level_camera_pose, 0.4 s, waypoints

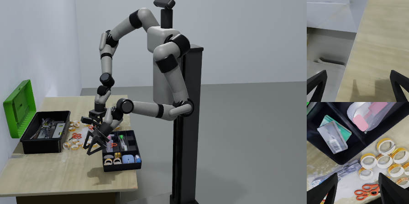R -288 747 1675, -8 100 -2, -52 -6 -85, 56. L -277 685 1294, -64 66 -38, -36 18 92, 89. Base. Camera 836, 0 34 94, 100 0 0
R428687669492600498448494415056 L431671573436566462464518592089 B500500500

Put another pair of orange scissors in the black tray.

R407687671485599498418486444056 L431671573436567462464518592089
